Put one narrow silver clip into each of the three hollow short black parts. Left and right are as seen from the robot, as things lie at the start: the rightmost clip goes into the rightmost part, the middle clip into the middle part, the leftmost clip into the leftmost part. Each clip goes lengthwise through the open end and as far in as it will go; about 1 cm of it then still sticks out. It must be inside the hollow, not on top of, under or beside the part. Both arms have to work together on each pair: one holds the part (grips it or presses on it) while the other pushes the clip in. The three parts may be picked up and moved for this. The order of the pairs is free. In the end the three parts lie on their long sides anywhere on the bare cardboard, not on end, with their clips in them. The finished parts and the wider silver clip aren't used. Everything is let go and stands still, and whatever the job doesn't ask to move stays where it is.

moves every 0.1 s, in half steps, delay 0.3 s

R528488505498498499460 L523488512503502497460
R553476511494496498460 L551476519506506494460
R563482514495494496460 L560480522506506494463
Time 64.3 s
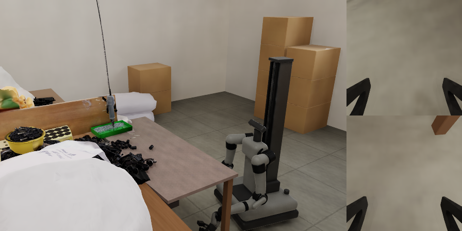C520 R499869787427568490469481593089e613813813 L544869654436568464470521593089e652814700

R574480512496494492474 L570480531508506490483
R583460502494494494490 L572466543511508491500
R582446489491492495500 L563448550511510491500
R580448488492492493500 L555444550509510490500
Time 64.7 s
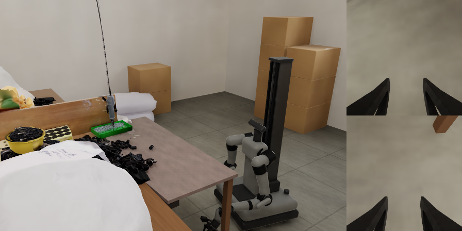C520 R508863788428568486466484593035e621815818 L552863659436571469474518595039e660815700

R571440483491492495500 L544436550511510491500
R563430481491492495500 L538430544511508491500
R551422479493490496500 L527422539509508490500
R540414480493490496500 L518416533511508493500
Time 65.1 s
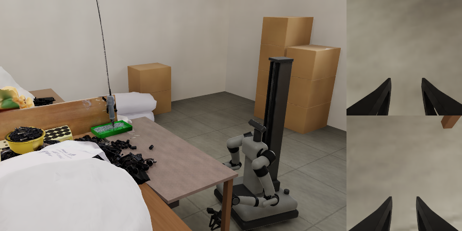C520 R524851786432570478461490591029e633816825 L563852670439576480482511598037e670815699

R526408485491492495500 L508404520511508493500
R507404498495490496500 L501398509510508495500
R497434503501496503500 L499434491501506496500
R497440501 L501446484
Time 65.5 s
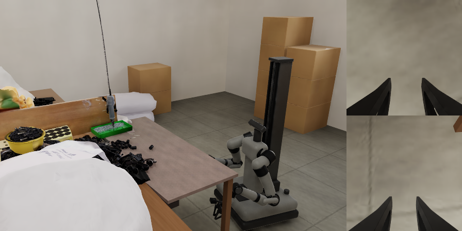C520 R535836780438571468455500589029e635814830 L569836680443582493490502599037e670813696

R499438497498500499500 L503440491497496495500
R500448500497502501500 L501454496e496448505
R497440501 L495446496
R496434501498500499500 L497436495
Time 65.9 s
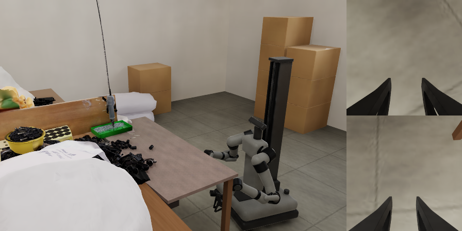C520 R536824780439572466451500587029e629803839 L570823680444583496493500600037e667804688

R501448498499500502500 L500450494
R498442499 L499448496
R497436501500500500500 L501434492499496497500
R500450500500502500500 L500452494
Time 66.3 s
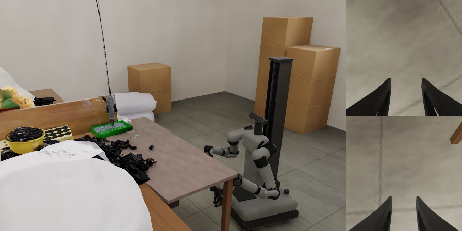C520 R536814780439571466451501587029e629793839 L569814681445583496493500600037e666795689

R498442499 L499448497
R496432499498500499500 L498434493
R501446498499502502500 L500450494
R497440501 L500446494497496495500
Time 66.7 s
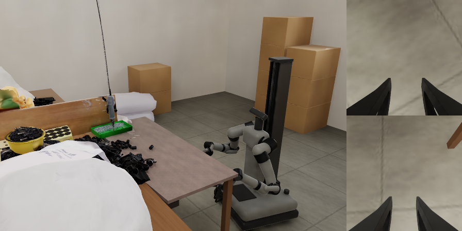C520 R536807780439571466451500587029e629785840 L569806681445583497493499600037e666787690

R498434499500502500500 L498434493498498499500
R500448500 L498450493499496496500
R499440497 L500446494499496496500
R501432498 L501434492498498499500
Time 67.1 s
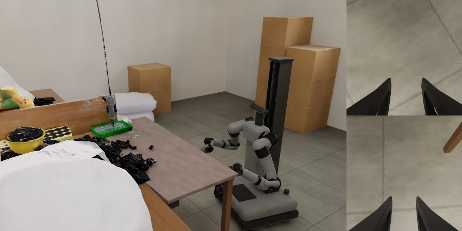C520 R536797780439571466452500587029e629775839 L569796682445584497493499600037e666777690

R501452498 L502450494497496495500
R499444497 L501446496498496493500
R498434499 L500434494498498499500
R499452502 L500448494499494496500
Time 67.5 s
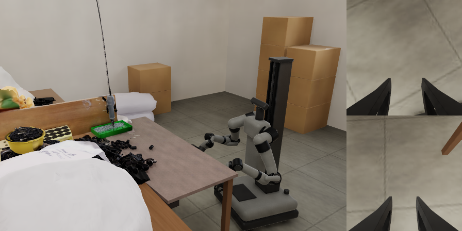C520 R536787779439571466452500587029e629765839 L569787682446584497492499600037e665767690

R497446501 L501448496498494493500
R499434502 L500436494498498499500
R500452500e511444493 L502450494497496495500
R498446499 L502446494498494493500
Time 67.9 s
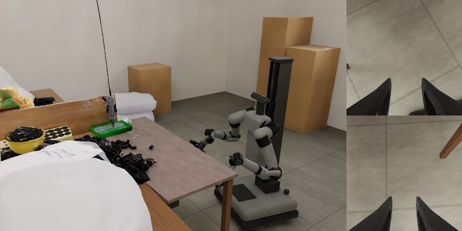C520 R536778779438571466452500588029e629756839 L569778682446584497492499600037e665757691

R501434498 L500436494500498500500
R499450496 L502450494500496494500
R499446496 L502450494499498496500
R498462499 L502460494498494493500
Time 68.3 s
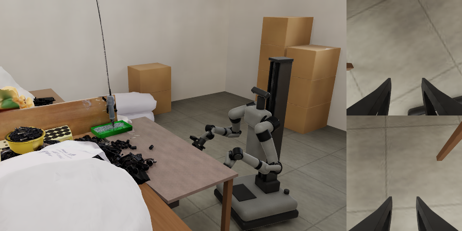C520 R536769779438571467452499588029e630746838 L569769682447585496491499600037e665748691

R499452502e518456477 L501448496497494495500
R501442503e514454475 L499436496500498500500
R501448498 L502452494499496496500
R496440499 L502448494498496493500
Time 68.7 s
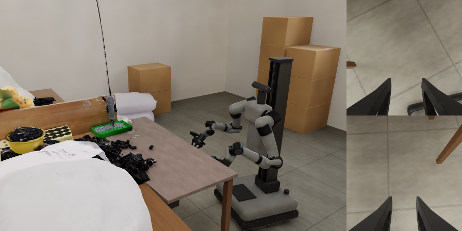C520 R536761779438571467452499587029e630736838 L569761682448585496490499600037e664738692

R497434501 L501436492498498499500
R500454500e514446490 L502450494497496495500
R498446499e514448484 L504448495498496493500
R503434497 L502434494498500499500
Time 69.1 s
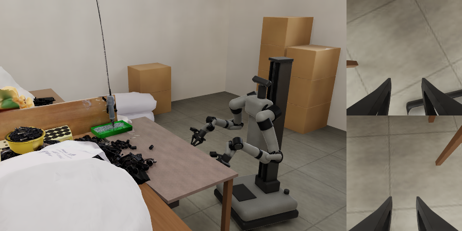C520 R536751778438571466452500588029e632728835 L568752683449586496490498599037e664728693

R501450498 L502450494499496496500
R499446497 L501448496498494493500
R500436500 L501436492498498499500
R500454500e514444490 L501450496498496493500
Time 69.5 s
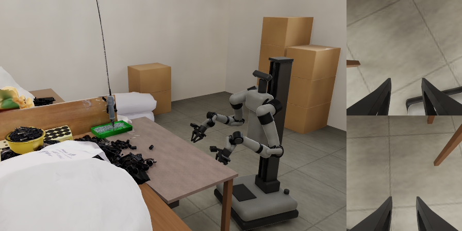C520 R536742778439571466452500588029e633719833 L568743683449586496490498599037e664719693

R498446499e513448485 L501446496498496493500
R503434497 L502436494498498499500
R501450498 L502450494498496493500
R499444497 L502448494499498496500
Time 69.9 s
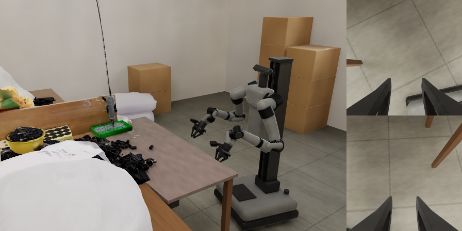C520 R536734778438571467452499588029e633711833 L568735683450586496489499599037e664710693

R499464502 L502462494498494493500
R499454502e513446487 L501450496497494495500
R501442503e512448483 L501436496500498500500
R501450498 L502450494499496496500
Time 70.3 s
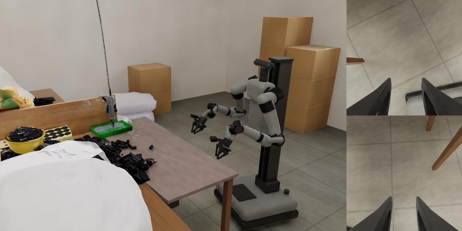C520 R536724777438571466452500588029e634700832 L569726683451587496489499599037e663699694

R499442496 L502448494498496493500
R501438498 L503436492498498499500
R501454498 L501450496499498496500
R499446497 L501446496498496493500
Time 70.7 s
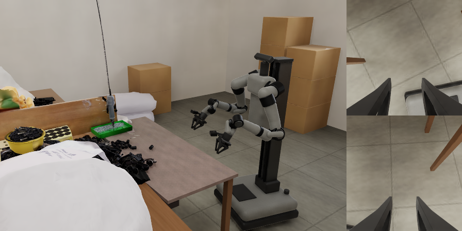C520 R536716778438571467452499588029e636691830 L568717684452588495488499599037e663690695

R501436498 L502438494498498499500
R500452500 L502448494497496495500
R496442499e510444489 L501446496498496493500
R497432501e505444485 L500436494498498499500
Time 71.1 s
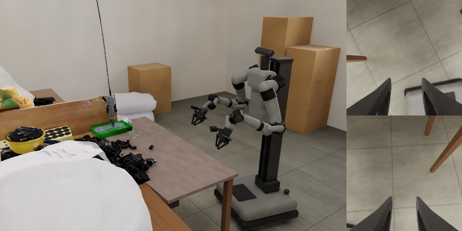C520 R536707777438571466452500588029e636681830 L568708684453588496487498599037e663680695

R498450499 L500450494499496497500
R493442496 L496446494
R491434497 L492434493
R484422491 L482426492
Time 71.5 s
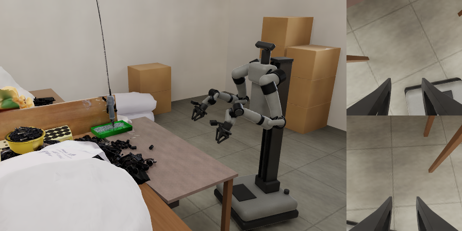C520 R536698777438571467452499588029e636672829 L568698684453588495487499599037e662670696

R473418485 L472424489
R462426481 L461432485
R454436481 L451438482
R456452486 L457454484
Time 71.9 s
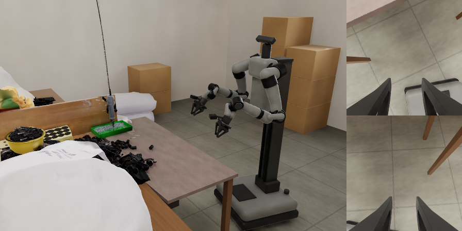C520 R535688777438571467452499588029e635664828 L567690683453588495487499599037e661661696

R467468491 L469468486
R476486496 L480486489
R482494496 L487494489
R484494497 L486492491
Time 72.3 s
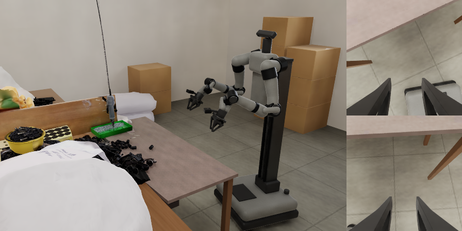C520 R527676772438571466451500587029e626654825 L557679681454588495486499599037e652650694

R483492494 L484490491
R484494497 L486494491
R484494497 L486494491
R488494498 L490494492
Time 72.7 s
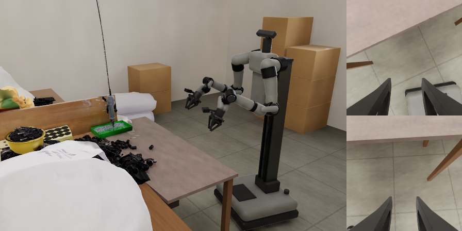C520 R524675771439571466452500587029e623653823 L555678680454589494486499599037e649648693

R494498498 L493494496
Re506500489 L497498497
L497498497
L497498497
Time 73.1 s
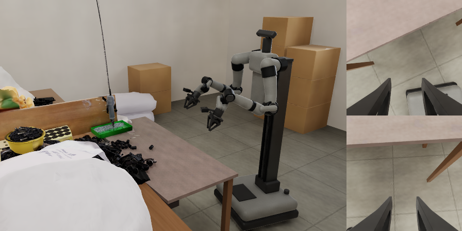C520 R522674771438571466452500588029e621653822 L553677679454589494485500599037e647647692

L497498497
hold
hold
hold
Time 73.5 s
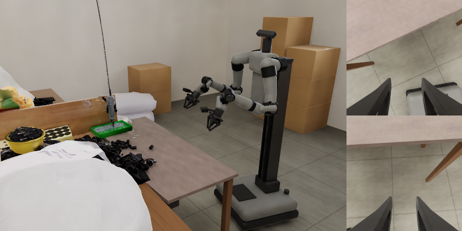C520 R521674771438571467452499588029e621653821 L553677679455589493485500599037e647647692

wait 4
B504502498
B509503496
B514505494
B517507493
B517507493
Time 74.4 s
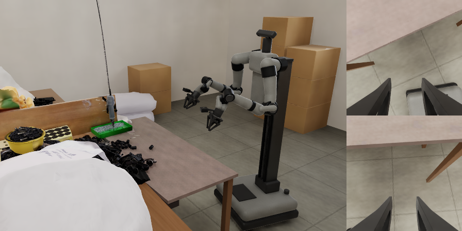C520 R521674771438571466452500588029e621653821 L553677679455589493485500599037e647647693

B517508493
B517507493
B518508492
B518508492
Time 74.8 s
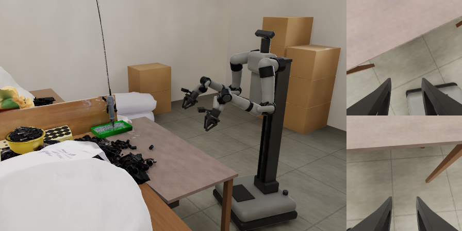C520 R518674770437571467454500589029e618653819 L548677678454589494486500599037e642647690

B518508492
B518508493
B518507493
B518507493
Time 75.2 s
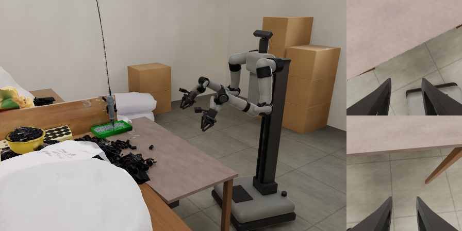C520 R514674770437571468455500589029e615653817 L543677677454589495488500599037e637647687

B518507492
B517507492
B517508492
B517508492
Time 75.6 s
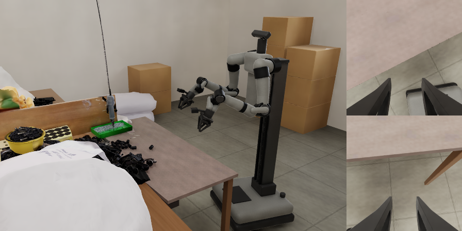C520 R511674769436571469456500590029e612653814 L538677676454589495490500599037e632647685

B517508493
B518508493
B518507493
B518507492
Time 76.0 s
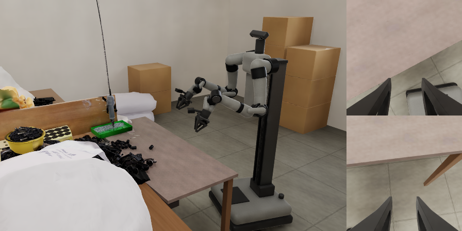C520 R507674768436571470458500591029e610653812 L533677675454589496491500600037e628647683

B518507492
B517508492
B517508492
B517508493
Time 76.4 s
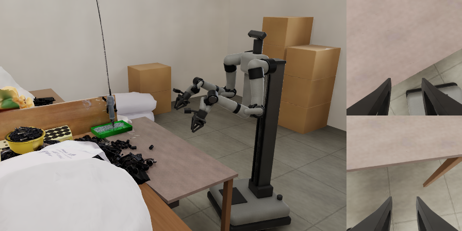C520 R504674768436571471459500591029e607653810 L528677674454589497493500600037e623647680

B518508493
B518507493
B518507493
B518507492
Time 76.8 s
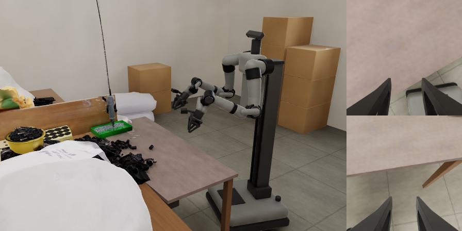C520 R500674767435571473461500592029e604653808 L522677673454589498495500600037e617647677

B517508492
B517508492
B517508492
B518508493
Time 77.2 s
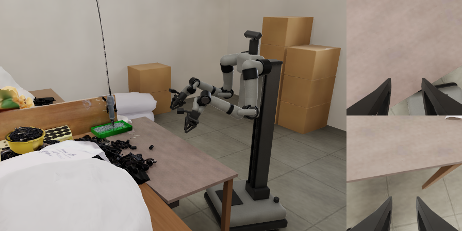C520 R496674767435571473462500593029e601653806 L518677672454589498496500600037e612647675

B518507493
B518507493
B518507492
B517508492
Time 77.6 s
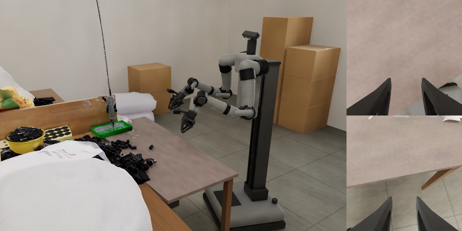C520 R493674766434571475464500593029e598653804 L513677671454589499498500600037e607647673

B517508492
B517508492
B517508493
B518508493
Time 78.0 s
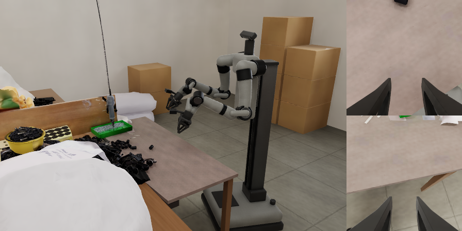C520 R489674766434571476465500594029e594653801 L507677671454589500499500600037e601647671

B518508493
B518507492
B518507492
B517507492
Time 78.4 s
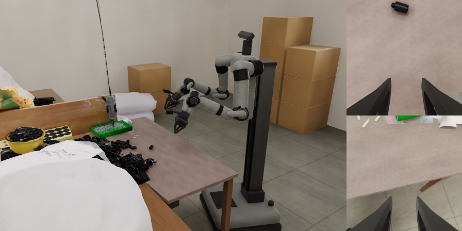C520 R485674766433571477467500594029e592653800 L502677670454589500501500600037e597647669

B517508492
B517508493
B517508493
B518508493
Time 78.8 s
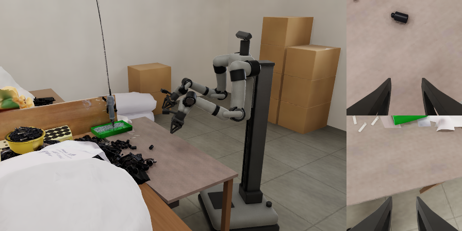C520 R481674766433571478468500595029e588653797 L496677670454589501503500600037e591647667

B518507492
B518507492
B518508492
B517508493
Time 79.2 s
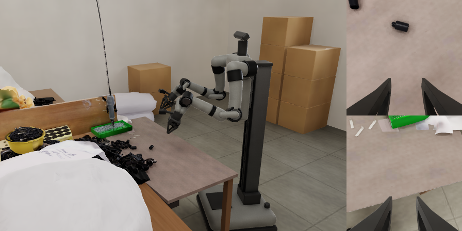C520 R478674765433571479470500595029e585653796 L492677669454589502504500600037e586647665

B517508493
B517508493
B517507492
B518507492
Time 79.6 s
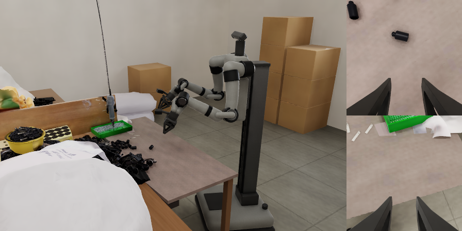C520 R474674765432571480471500596029e582653794 L486677669454589503506500600037e580647663

B518507492
B518508492
B517508493
B517508493
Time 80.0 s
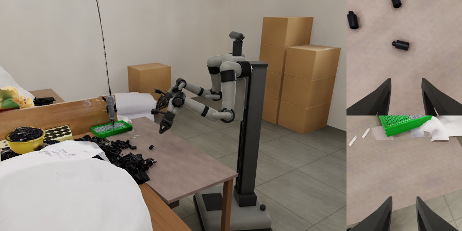C520 R470674765432571481473500596029e578653792 L480677669454589503507500600037e575647661

B517508493
B517508492
B517508492
B517508492
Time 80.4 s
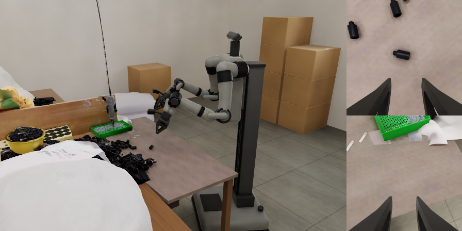C520 R466674765432571482475500597029e575653790 L475677669454589504509500600037e569647659

B517507493
B518507493
B513506495
B509504497
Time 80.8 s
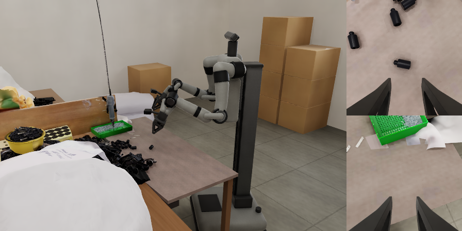C520 R463674765431571483476500597029e572653789 L470677669454589505511500599037e564647658

hold
hold
hold
hold
